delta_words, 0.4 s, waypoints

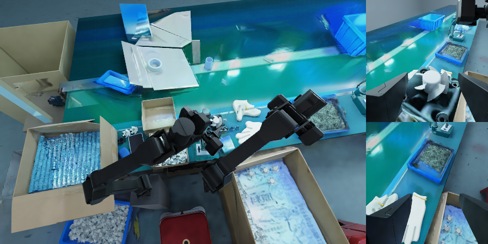R 412 586 314, 65 63 42, 54 1 -84, 56. L 104 576 294, 76 29 58, 61 0 -79, 60. Camera 966, -1 89 46, 100 1 0

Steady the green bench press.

R tipaway 0 open 1 L right 11 down 18 away 10 tipaway 0 open 1
